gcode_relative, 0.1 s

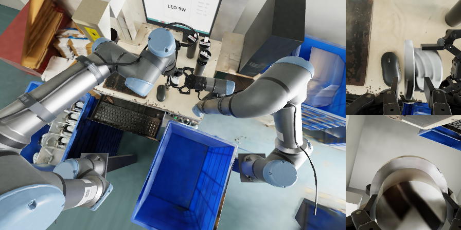R 477 -3 187, 17 99 0, -92 16 -35, 80. L 463 22 253, 25 -4 -97, -17 -98 -1, 36. Camera 102 0 868, 24 0 -97, 0 -100 0

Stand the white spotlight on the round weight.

T1 G91 G1 X0.0 Y0.0 Z0.0 A0.0 B0.0 C0.0 S39.5
T2 G91 G1 X0.3 Y0.2 Z-1.5 A0.0 B0.0 C0.0 S35.9
